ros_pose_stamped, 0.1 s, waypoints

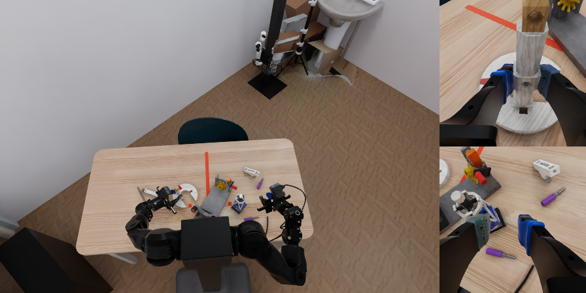R 222 -259 206, 66 40 -64, 36 -91 -20, 30. L 315 146 80, 52 -79 -32, -84 -55 1, 24. Camera -162 -38 1334, 50 -3 -86, -8 -100 -1
right_pose: {position: {x: 0.2218, y: -0.2587, z: 0.2063}, orientation: {x: -0.897, y: -0.127, z: -0.389, w: 0.166}}
right_gripper: {position: 0.0296}
left_pose: {position: {x: 0.3151, y: 0.1461, z: 0.0797}, orientation: {x: 0.717, y: -0.386, z: 0.510, w: 0.279}}
left_gripper: {position: 0.0241}

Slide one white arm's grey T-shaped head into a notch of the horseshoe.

right_pose: {position: {x: 0.2214, y: -0.2588, z: 0.2066}, orientation: {x: -0.897, y: -0.127, z: -0.389, w: 0.166}}
left_pose: {position: {x: 0.3045, y: 0.1650, z: 0.0697}, orientation: {x: 0.730, y: -0.394, z: 0.492, w: 0.263}}
left_gripper: {position: 0.0000}
